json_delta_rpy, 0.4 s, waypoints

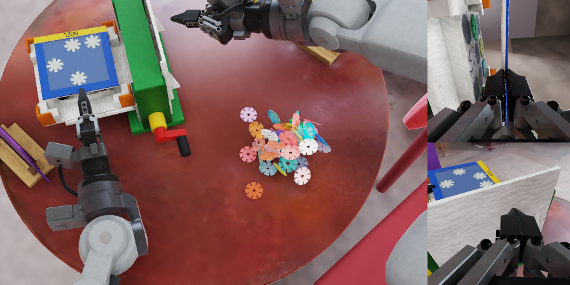R 584 -332 204, 77 54 -34, 57 -82 0, 0. L 603 -126 143, 90 -43 0, -3 -6 100, 5. Camera 93 -8 971, 31 -26 -91, -65 -76 0

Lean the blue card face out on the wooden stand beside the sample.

{"right": {"position": {"x": 0.1, "y": -0.1, "z": 0.0}, "rotation": {"roll": -0.1, "pitch": 0.0, "yaw": 0.2}}, "left": {"position": {"x": -22.4, "y": 12.4, "z": 69.4}, "rotation": {"roll": 27.1, "pitch": -13.4, "yaw": -9.6}, "grip": 0.00}}
